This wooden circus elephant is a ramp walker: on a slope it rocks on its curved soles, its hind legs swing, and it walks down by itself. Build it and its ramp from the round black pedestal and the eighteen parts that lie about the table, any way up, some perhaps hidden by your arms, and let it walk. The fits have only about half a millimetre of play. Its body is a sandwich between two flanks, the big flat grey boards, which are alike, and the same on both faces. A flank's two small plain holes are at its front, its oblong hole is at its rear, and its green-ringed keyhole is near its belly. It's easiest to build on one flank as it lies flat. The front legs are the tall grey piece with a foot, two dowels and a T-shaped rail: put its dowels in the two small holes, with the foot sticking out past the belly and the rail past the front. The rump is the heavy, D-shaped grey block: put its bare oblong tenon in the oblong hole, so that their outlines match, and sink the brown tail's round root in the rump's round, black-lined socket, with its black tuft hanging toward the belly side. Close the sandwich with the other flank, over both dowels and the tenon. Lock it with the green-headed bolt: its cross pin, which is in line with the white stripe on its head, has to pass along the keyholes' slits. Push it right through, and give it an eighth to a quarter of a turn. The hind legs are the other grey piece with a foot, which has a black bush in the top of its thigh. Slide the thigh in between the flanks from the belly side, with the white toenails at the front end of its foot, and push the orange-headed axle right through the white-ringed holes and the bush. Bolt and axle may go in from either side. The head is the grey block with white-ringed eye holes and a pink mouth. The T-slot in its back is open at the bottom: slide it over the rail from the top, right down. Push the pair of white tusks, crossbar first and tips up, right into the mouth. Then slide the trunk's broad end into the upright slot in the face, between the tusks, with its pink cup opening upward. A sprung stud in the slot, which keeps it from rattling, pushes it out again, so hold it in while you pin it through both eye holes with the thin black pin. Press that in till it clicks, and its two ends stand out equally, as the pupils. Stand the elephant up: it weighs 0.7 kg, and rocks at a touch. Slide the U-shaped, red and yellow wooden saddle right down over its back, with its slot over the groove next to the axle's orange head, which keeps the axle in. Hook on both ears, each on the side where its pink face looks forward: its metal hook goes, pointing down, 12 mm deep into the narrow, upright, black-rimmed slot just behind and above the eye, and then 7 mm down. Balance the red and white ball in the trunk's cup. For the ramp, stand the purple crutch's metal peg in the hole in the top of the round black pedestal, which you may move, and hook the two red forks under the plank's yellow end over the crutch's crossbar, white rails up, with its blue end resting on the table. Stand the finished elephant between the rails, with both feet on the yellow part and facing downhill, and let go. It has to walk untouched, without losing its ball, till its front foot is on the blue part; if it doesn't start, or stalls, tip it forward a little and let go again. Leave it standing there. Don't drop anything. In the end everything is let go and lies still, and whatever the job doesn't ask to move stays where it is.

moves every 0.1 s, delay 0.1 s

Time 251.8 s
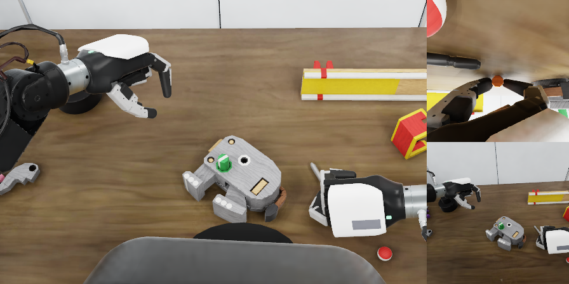C558 R533713357471566570407499463015e606653299 L465686385553581477552490585028e401655314

R500501500500500500489
R500500500500500500491
R500500500500500500491
R500501500500500500491
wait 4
R500486500
R499472500499500500491
R494466503493504501491
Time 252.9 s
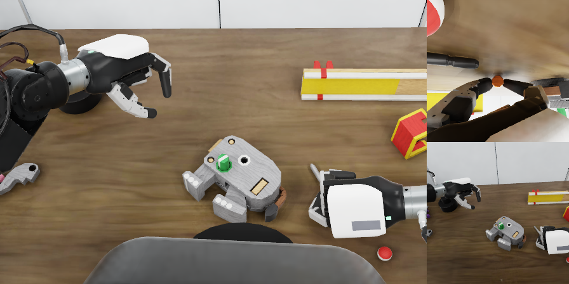C558 R533711355471568568407498463015e607651299 L465686385553581477552490585028e401655314

R489465507488508502491
R485470508486508502491
R483475507486507502491
R484479508486508502491
R483480507485508502491
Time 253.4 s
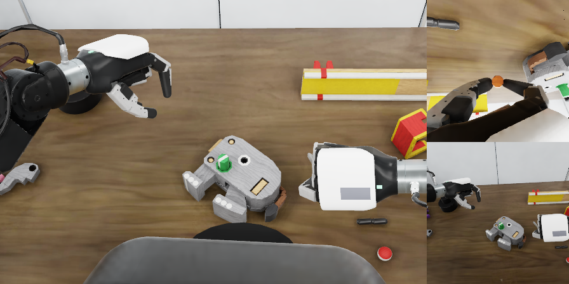C558 R529701357478581554403487479015e607644302 L465686385553581477552490585028e401655314

R483480507485508502491e490478519
R483480507486508502491e488475520
R484482508487507500491
R484484507486507500491
R483485506485507501491
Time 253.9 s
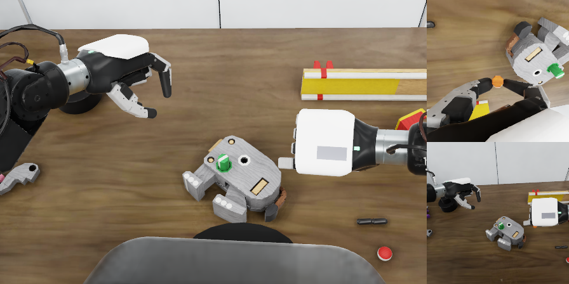C558 R521693360480594529402478503015e603636310 L465686385553581477552490585028e401655314

R484485507485508502491e485481517
R484485508485508502491e485479517
R486486509486508500491
R485487508486508500491
R485487507485508501491
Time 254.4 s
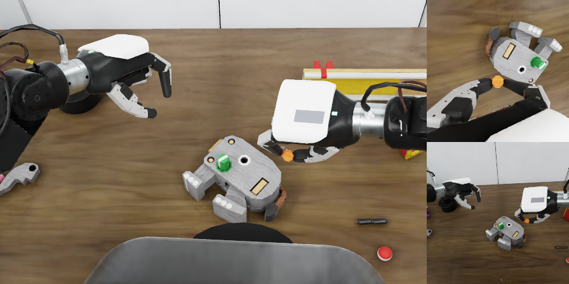C558 R514688361478598503406478525015e597631317 L465686385553581477552490585028e401655314

R484488507485508502491
R484488508486508502491
R484489507486508501491e484491511
R484488508485508502491e484491511
R484488509485509502491
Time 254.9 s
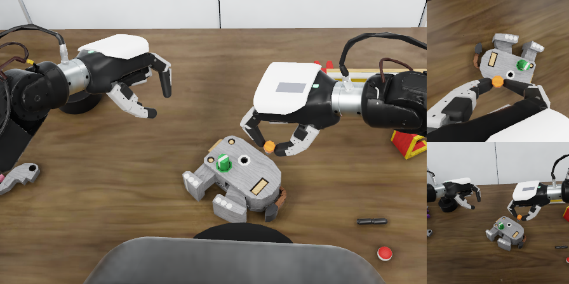C558 R507684363472594479412484544015e590628321 L465686385553581477552490585028e401655314

R486492508485509501491
R485493507485509501491
R485493507486508501491
R490494506492505501491
R492498505496503501491e494509502
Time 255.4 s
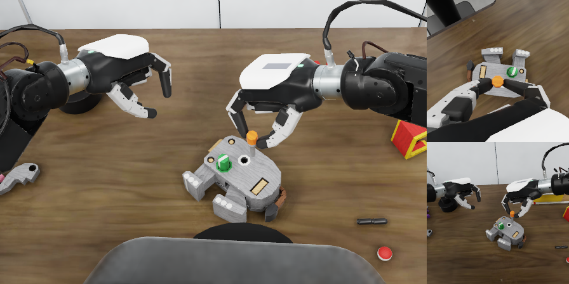C558 R501683365466585460419495559015e585628325 L465686385553581477552490585028e401655314

R494500504496503501491e495511501
R493503503495503502491
R494505502494503501491
R495503503496503501491
R497502502
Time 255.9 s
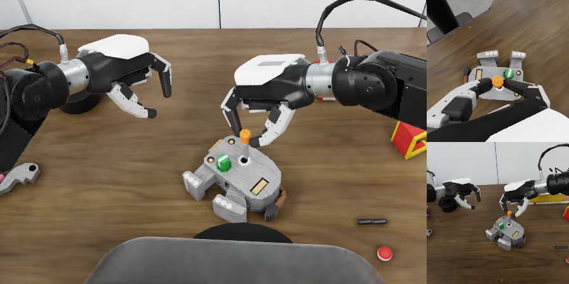C558 R499685366463582455422499563015e582631326 L465686385553581477552490585028e401655314

R498502502
R498501502
R498499501
R498497501
R498496501
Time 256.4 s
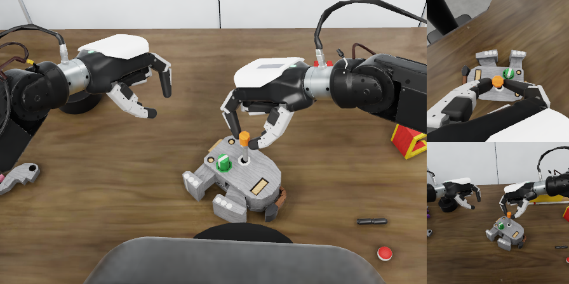C558 R499686366463581455423500563015e582632326 L465686385553581477552490585028e401655314

R499497502
R499497502
R498497501
R499498501
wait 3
R500503500501502501491
R500506501501504501491
R500507500501503501491
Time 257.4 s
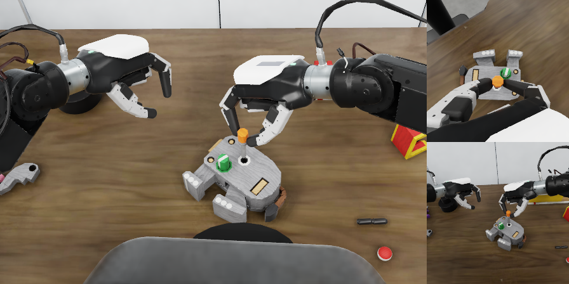C558 R499686367461581457424498565015e582633326 L465686385553581477552490585028e401655314

R501508499
R501509499
R501508499
R501506499
R501504499
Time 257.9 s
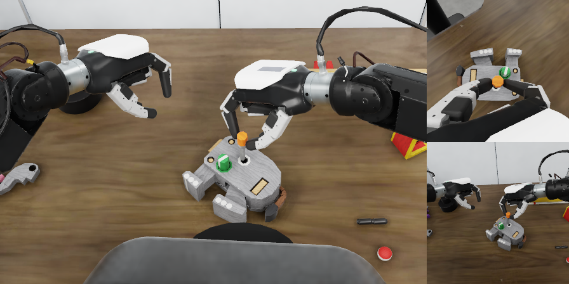C558 R498688367459581458425496566015e582635325 L465686385553581477552490585028e401655314

R501504499
R501504499
R501503499
R501503499
R501503499
R500503499
R500502499
R501502499
R501502499
R500502500
R500502500
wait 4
R500498500
R500493500
R501492500499502500491
R503490501499503499491
R502491500
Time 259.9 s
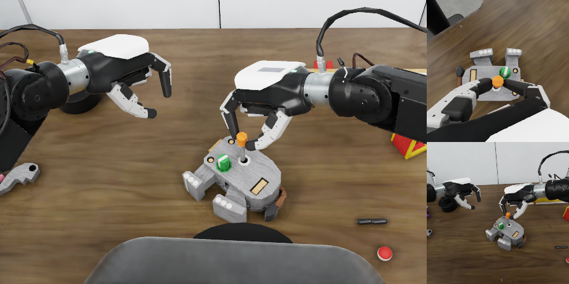C558 R498688366459581458426497567015e583635325 L465686385553581477552490585029e401655314

R501491501
R499491502
R499492502
R499492502
R499494502
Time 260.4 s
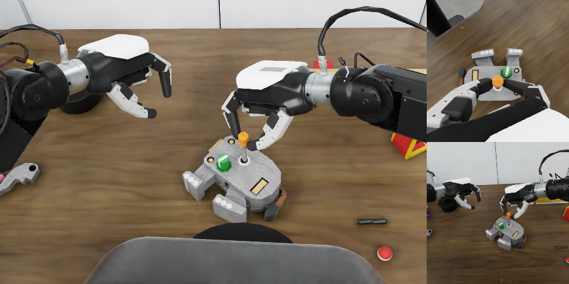C558 R499687366459581459427498568015e583634325 L465686385553581477552490585029e401655314

R500496501
R500498501
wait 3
R498501499501500501491
R498502499
R499504501
R500506503
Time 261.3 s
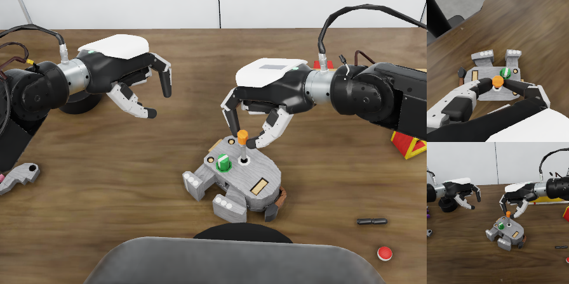C558 R499686366459581459427497568015e583633325 L465686385553581477552490585029e401655314

R501506501
R502505498
R502505498
R501505500
R500505502
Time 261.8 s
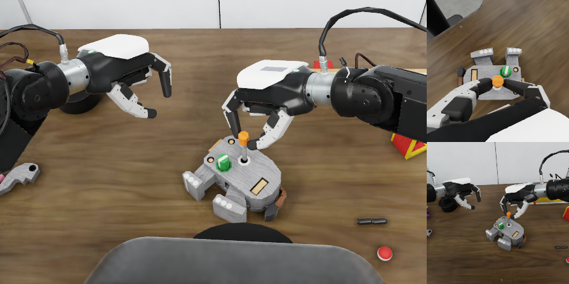C558 R499688366458581459427497568015e583634325 L465686385553581477552490585029e401655314

R498504502
R499504500
R500504497
R501505498
R500505499
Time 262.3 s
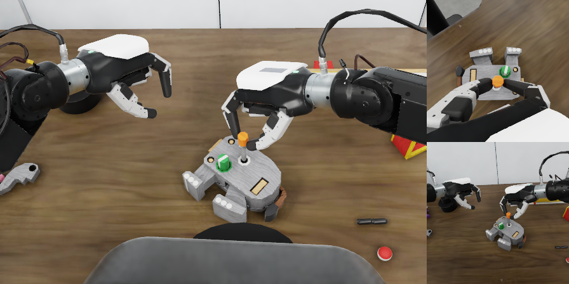C558 R499689366458581459427496568015e583635325 L465686385553581477552490585029e401655314

R501504500
R501503500
R501502500
R500503500
R500503500
R501502500
hold
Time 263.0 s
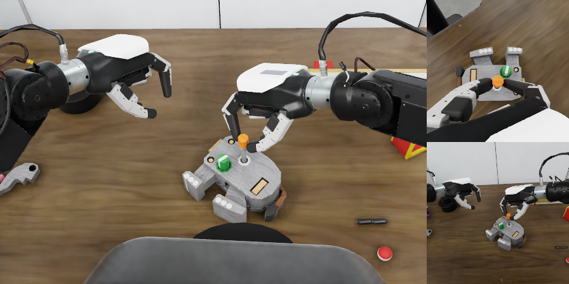C558 R499689366458581459427496568015e583636325 L465686385553581477552490584029e401655314

hold
R500503501499493500491
R499504501499486500491
R499505503499498500491
R500504503500512500491
R500503500500518501491
R501504498500517501491e515512490
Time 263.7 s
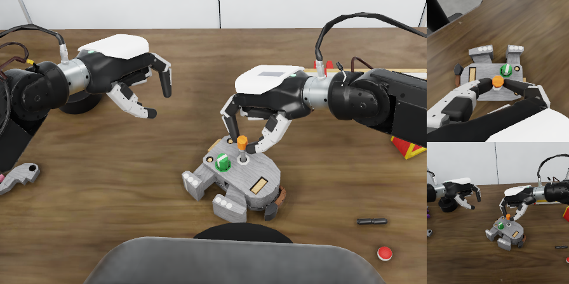C558 R498692367456581460429496571015e581638325 L465686385553581477552490584029e401655314

R500505498500502500491e503511496
R499506498500488500491
R500504501499490500491
R500503502499497499491
R500503500
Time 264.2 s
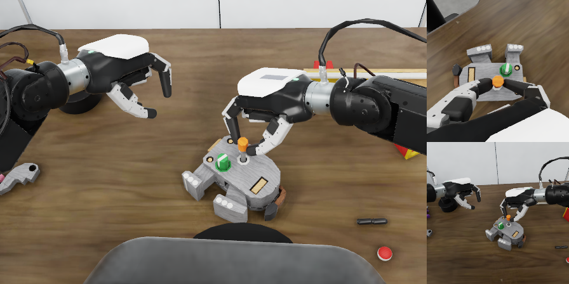C558 R499693367457580459427495568015e582640324 L465686385553581477552490584029e401655314

R500503500
R500503500
R500503500
R500502500
R500503500
R500503500
R501502500
R501502500
R500502500
R501502500
R501502500
R500502500
R500501500500495500491
R499500501499491500491
R500501502499488499491
R499501502499488499491
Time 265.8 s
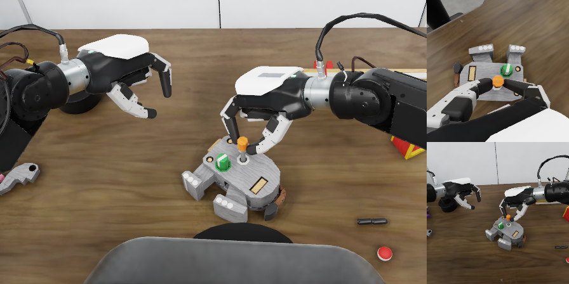C558 R499693367462580454420496560015e580640325 L465686385553581477552490584029e401655314

R500502502499498499491
R501503501500508499491e510509494
R502503499500512500491e518511490
R502502498499513502491
R503503498499513501491
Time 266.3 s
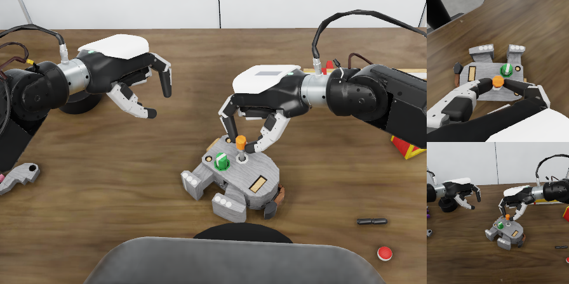C558 R498693368459580456424497565015e580642325 L465686385553581477552490584029e401655314

R502504497500513500491
R502505497500513500491
R502506497499512499491
R502506497499502499491
R502506497499492499491
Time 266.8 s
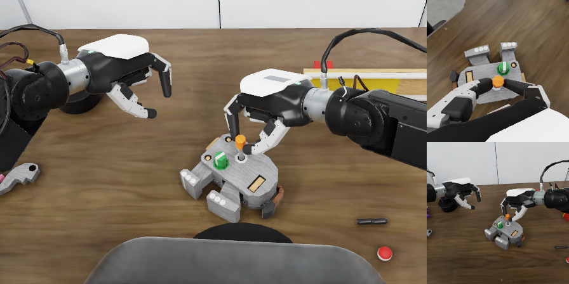C558 R498693368451580465438495578015e584644322 L465686385553581477552490584029e401655314

R503506498499488499491
R503506499499487498491
R503506498499492498491
R502504499500497499491
hold
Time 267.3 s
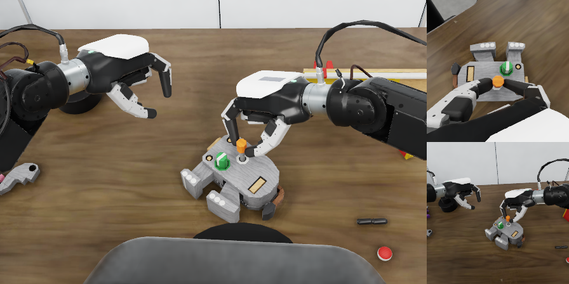C558 R498695368457580458428497569015e581644324 L465686385553581477552490584029e401655314

R500498499
R501498499
R501498499
R500498499
hold
R500502501499496500491
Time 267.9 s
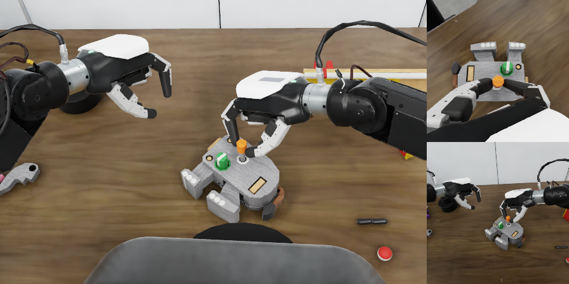C558 R498695367457580458427497568015e581644324 L465686385553581477552490584029e401655314

R500506501499491501491
R500509502499501501491
R501511502500513500491
R501513499499518500491
R502513497499517500491
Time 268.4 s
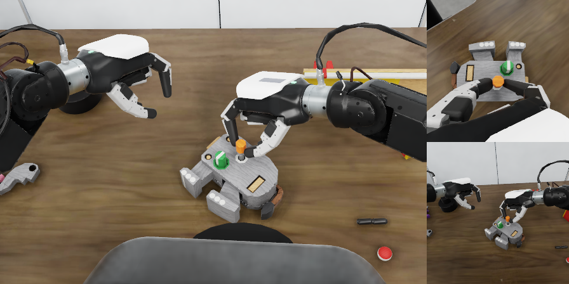C558 R498698368453579461432496573015e581646323 L465686385553581477552490584029e401655314

R501507497499511500491
R500507497499499500491
R500510498499489499491
R502511499499489498491
R502509500499495498491
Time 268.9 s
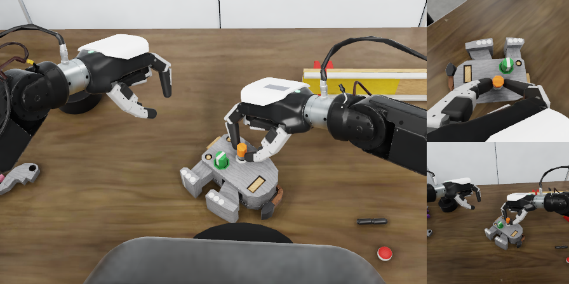C558 R498699368453579461431495572015e582648322 L465686385553581477552490584029e401655314

R501507499
R501506499
R501505499
R501504498
R501504498
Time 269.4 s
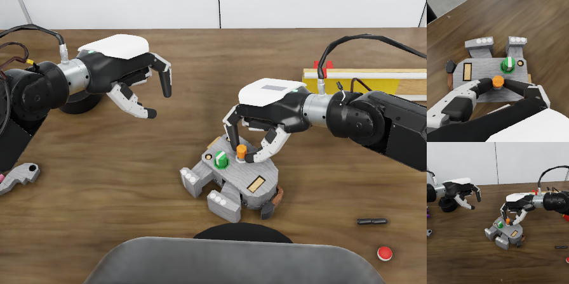C558 R498700368454579460430495571015e581648322 L465686385553581477552490584029e401655314

R502504499
R502503499
R501503499
R501503499
R501502499
R501502499
R501502499
R501502499
R501502499
R501502499
R501502499
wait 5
R500502499499500499514
R500502499499500499509
R501502499499500499506
hold
hold
hold
R500502500500500500507
R498502501500500500507
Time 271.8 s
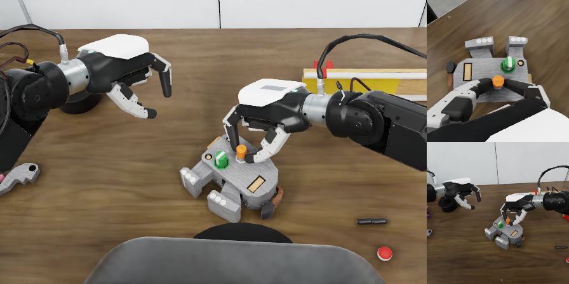C558 R498700368454579459430496571016e581648323 L465686385553581477552490584029e401655314

R505490507500500500505
R510475514
R507477513
R501479513503501503500
R494481509503500504500
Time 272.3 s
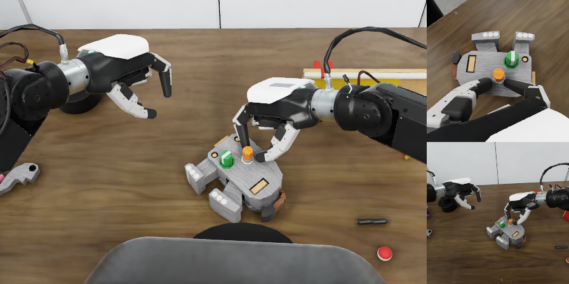C558 R503701369458580457430502572017e582646323 L465686385553581477552490584029e401655314

R492482506503500504500
R492483506503500504500
R492483507503500505500
R494487505503500504500
R496491504502500502500
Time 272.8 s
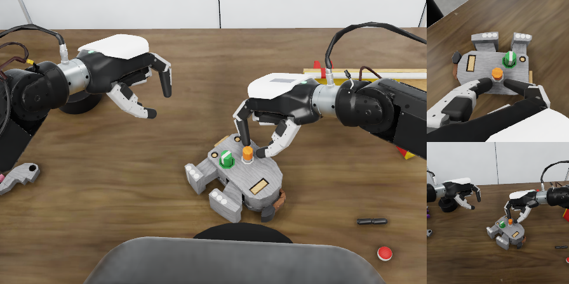C558 R502699370457580458430500571017e582645323 L465686385553581477552490584029e401655314

R498496502
R500498501
hold
hold
hold
L486503499500495502540
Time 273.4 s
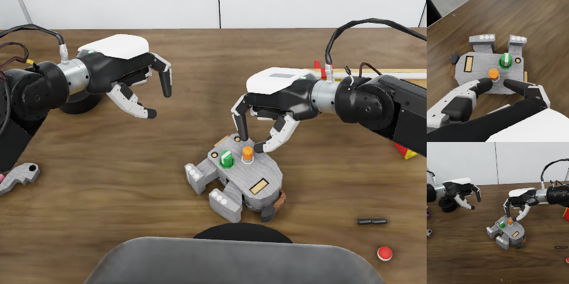C558 R502697371456580459430498571017e582644323 L465686385553581477552490584029e400655313

L471505499499491503540
L460506500499488505537
L471505500499492503521
L473504499500493503511
L469504499500491503500
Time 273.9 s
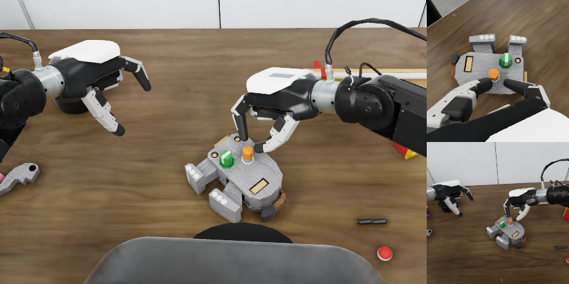C558 R502697371456580459430498571017e582644323 L453688386552584482542493591078e395654309

L461506500500488504500
L471505500500491503500
L472505499499492503500
L469505499499491504500
L461505500499489505500
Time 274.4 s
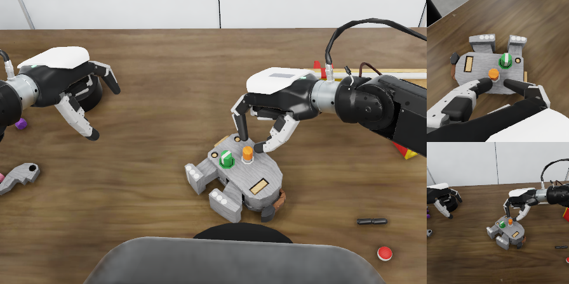C558 R502697371456580459430498571017e582644323 L440690386550586489529496596079e389654304

L471504500500492503500
L472504499500492503500
L467505500500490504500
L460507499499488505500
L472504500500492503500
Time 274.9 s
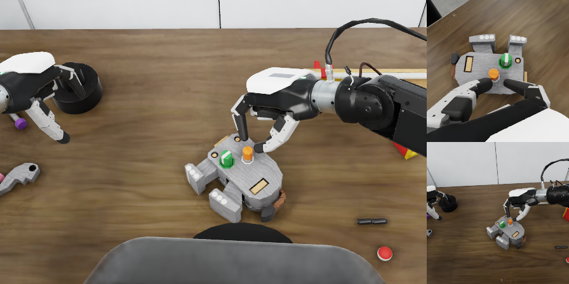C558 R502697371456580459430498571018e582644323 L425692386546589496514498599079e385653300

L473504500500492503500
L467505500499490504500
L460506499499488504500
L471504499500492503500e498505493
L471505499500492503500e499506494
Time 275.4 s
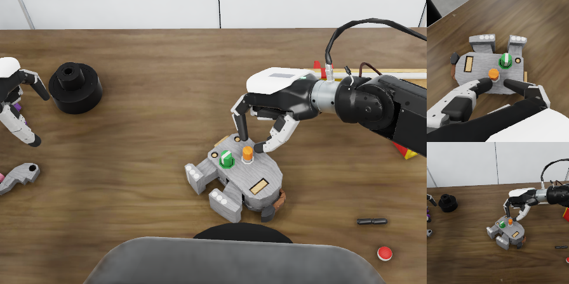C558 R502697371456580459430498571018e582644323 L408694387540592503498498600079e382652296

L469506499499490503500
L463508499498488504500
L474506499499492503500
L472504499499492503500
L467505499499490503500
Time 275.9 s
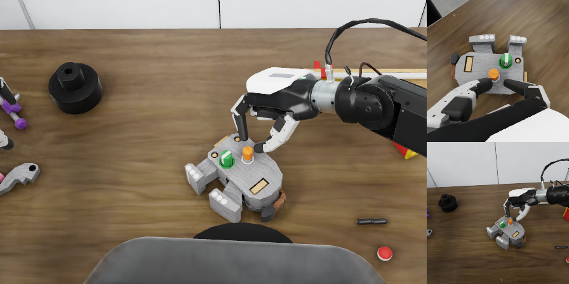C558 R502697371456580459430498571018e582644323 L396697387535593506485500599079e381653295

L459505500499488504500e501505498
L471503500500492503500e502507498
L474504499500492502500
L475507498499492502500
L471507499499491503500
